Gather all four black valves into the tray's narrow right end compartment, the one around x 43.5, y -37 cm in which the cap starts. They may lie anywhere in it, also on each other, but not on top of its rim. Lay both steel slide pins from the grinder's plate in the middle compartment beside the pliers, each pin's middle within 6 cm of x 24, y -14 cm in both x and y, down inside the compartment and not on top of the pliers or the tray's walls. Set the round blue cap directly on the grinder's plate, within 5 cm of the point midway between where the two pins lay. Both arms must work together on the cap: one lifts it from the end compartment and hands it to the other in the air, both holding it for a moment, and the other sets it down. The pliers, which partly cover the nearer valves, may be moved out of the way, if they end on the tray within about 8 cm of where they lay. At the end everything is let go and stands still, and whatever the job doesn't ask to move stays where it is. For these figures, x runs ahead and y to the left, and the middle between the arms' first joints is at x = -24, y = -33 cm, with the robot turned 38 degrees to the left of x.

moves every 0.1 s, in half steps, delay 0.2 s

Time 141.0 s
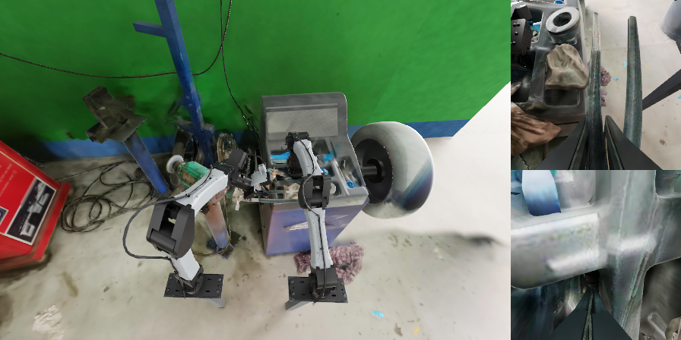C552 R549704399511599492508491401000 L513672360579561500499500400017

R504520494494496502500
R504524494492496502500
R504524494492498502500
R502526498492498502500
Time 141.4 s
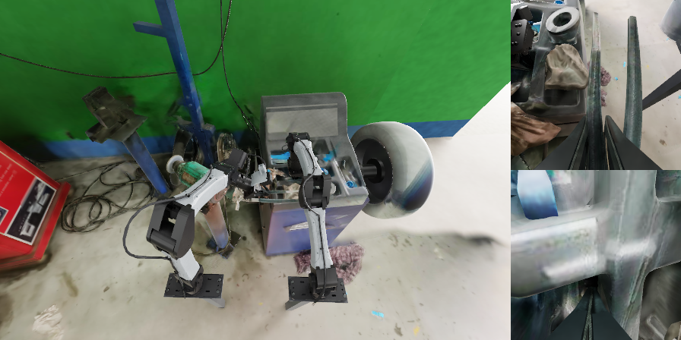C552 R549705398511599491509490401000 L513672360579561500499500400017

R502526498494498502500
R502526498494498502500
R502524496494498502500
R502522494494498502500
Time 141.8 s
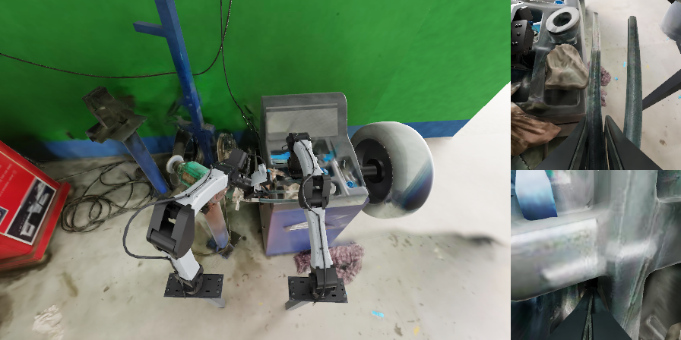C552 R549705398511599490509489401000 L513672360579561500499500400017

R502522494494498502500
R502520494494498502500
R502514496
R502514498
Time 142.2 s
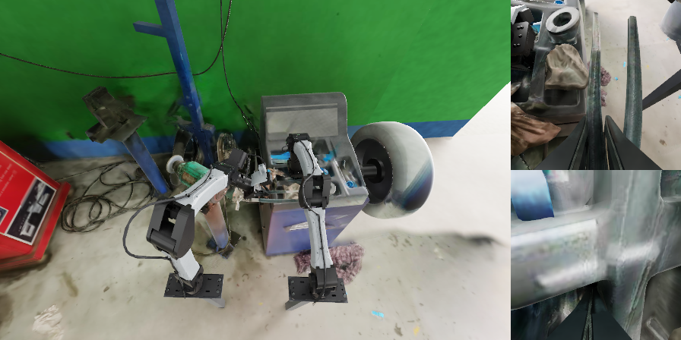C552 R549706398511599489509488401000 L513672360579561500499500400017

R502514496
R502512498
R502512496
R502512498
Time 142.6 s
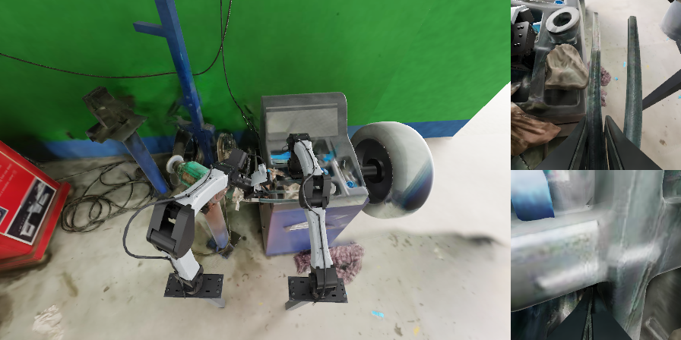C552 R550706398510599489510488401000 L513672360579561500499500400017

R502512496
R502512498
R502512496
R502512498
R502512496
R500512504500500498500
R501510510502500500500
R501510516506500500500
R499510522508500500500
R498510526510500499500
R498510530512500499500
R498510532514500499500
R500510528512500497500
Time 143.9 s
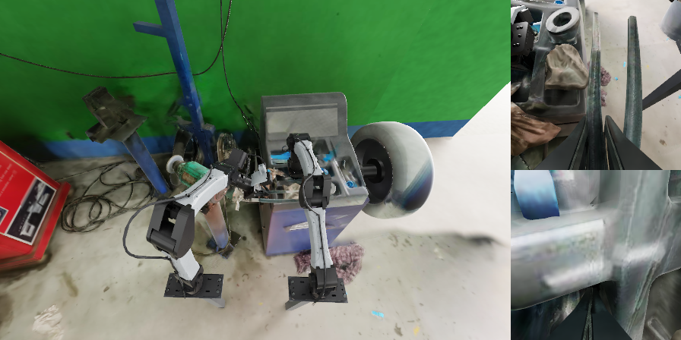C552 R549706399510599490510489401000 L513672360579561500499500400017

R502504508
R502494506
R500482506506500496500
R500472506508502496500
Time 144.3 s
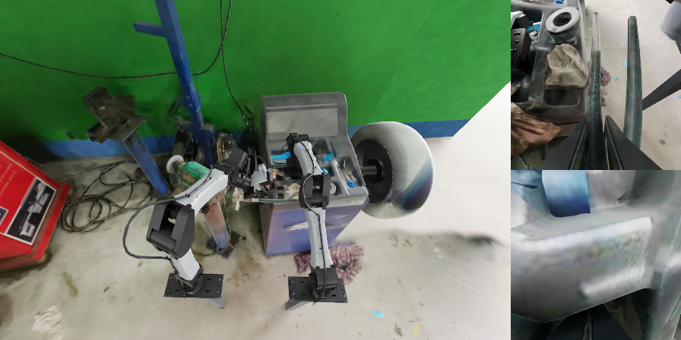C552 R549708403508600496510495401000 L513672360579561500499500400017

R496464506510502493500
R492456504510502493500
R486450501510502491500
R478444499511502491500
R478444503513502491500
R482444505514500493500
R490446505514502493500
R496444506514502493500
R496444506514502493500
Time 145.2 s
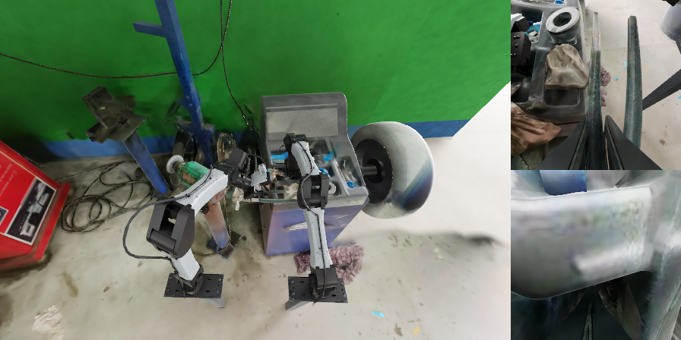C552 R547709402510599496511495401000 L513672360579561500499500400017

R494442508514502493500
R494446508514502495500
R494458508512500497500
R496472508508500500500
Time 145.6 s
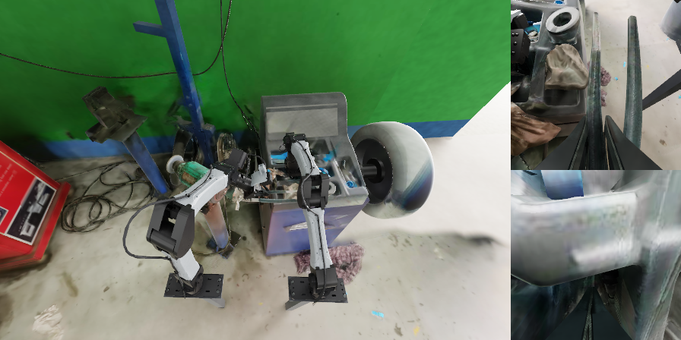C552 R547706402512599497510496401000 L513672360579561500499500400017

R500490502
R500504504
R500508500
R500508500
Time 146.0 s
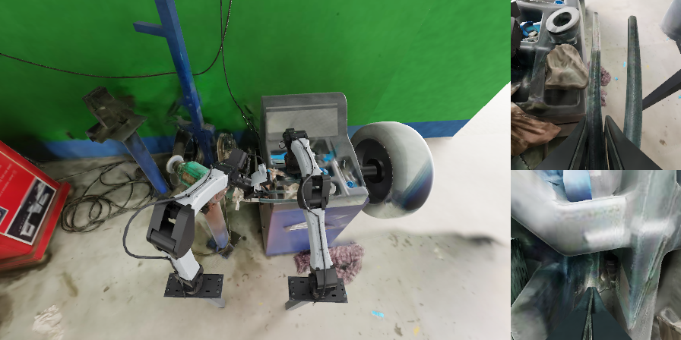C552 R546700403513599502510501400000 L513672360579561500499500400017

R500512498
R500512498
R500512498
R500512498
R500512498
R500510498
R485514491492500504500
R473520482489500509500
R461524480487500513500
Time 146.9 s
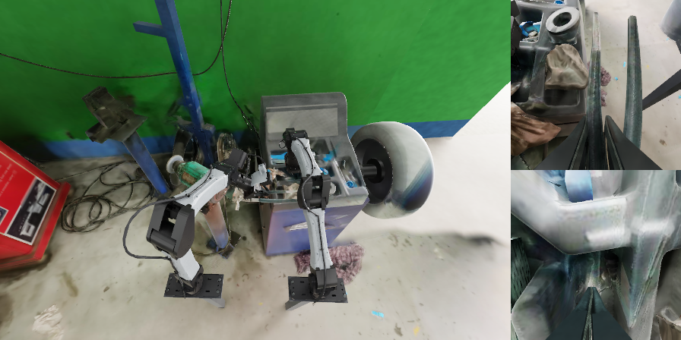C552 R546700403513599502510501400000 L513672360579561500499500400017

R453524477485502517500
R457530481485502517500
R465532486489502515500
R475530489491502513500
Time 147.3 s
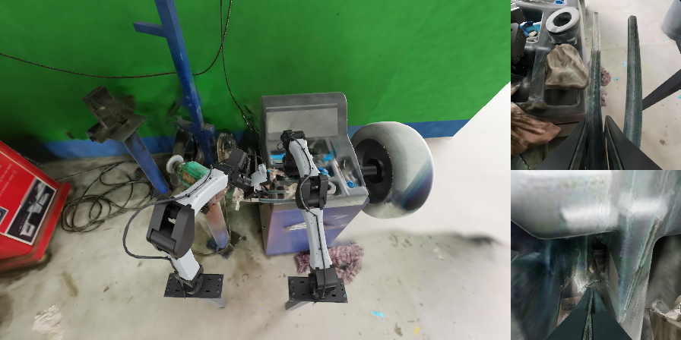C552 R542702400509599495510494401000 L513672360579561500499500400017

R481530489490502509500
R483530487490502507500
R487536489488502505500
R487536489490502505500
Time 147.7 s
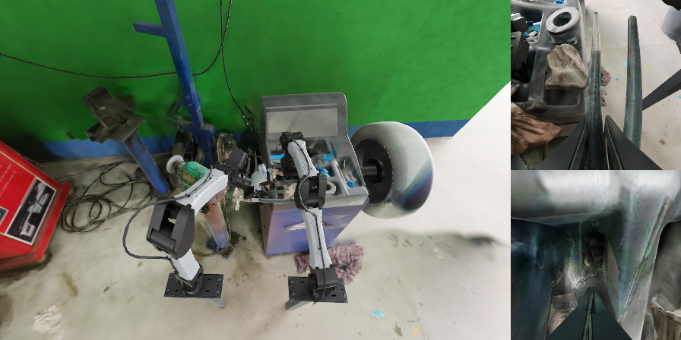C552 R540705399505600493510492401000 L513672360579561500499500400017

R488532495492502504500
R490524493494502504500
R490526495494502504500
R490524493494502504500
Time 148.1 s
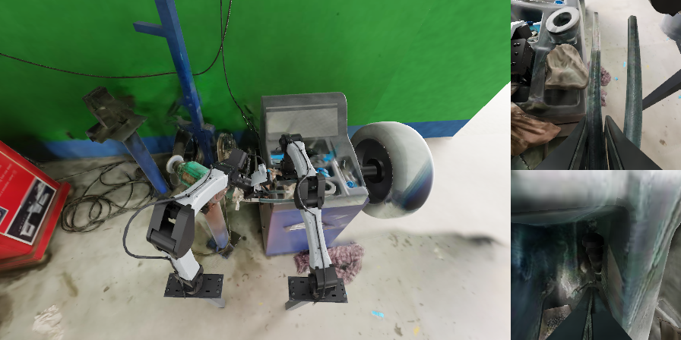C552 R540708398505599490510489401000 L513672360579561500499500400017

R490522493492502502500
R489522491492502502500
R490518497
R490512497
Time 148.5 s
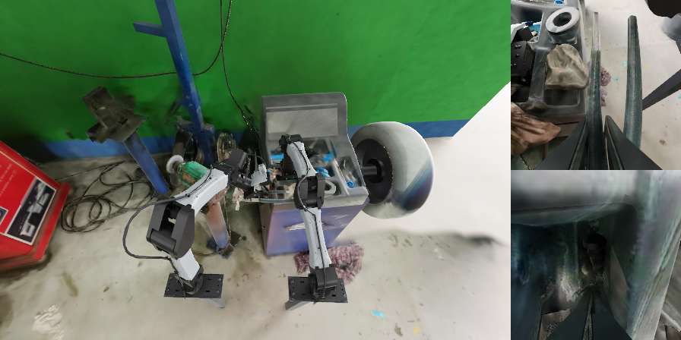C552 R540709398505599489510489401000 L513672360579561500499500400017

R490512497
R490512497
R492512494
R492512496
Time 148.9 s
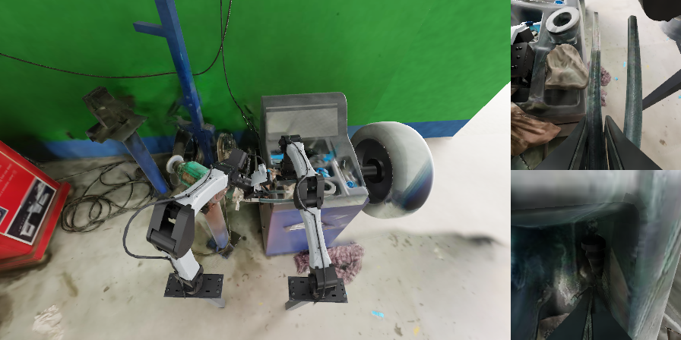C552 R540710398505599488509488401000 L513672360579561500499500400017

R492512496
R492510496
R496510494
R496510496
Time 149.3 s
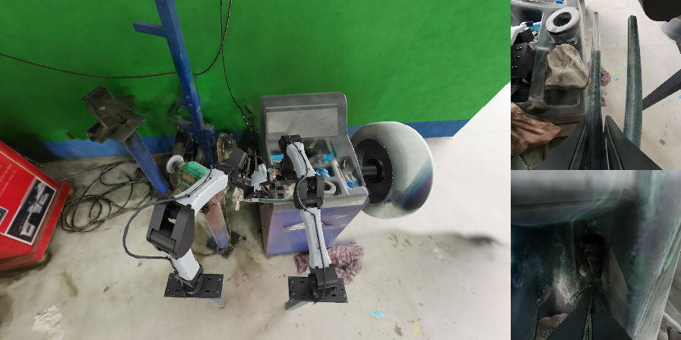C552 R539710398505599488509488401000 L513672360579561500499500400017

R496510496
R496510496
R498510498
R500510498
R500508498
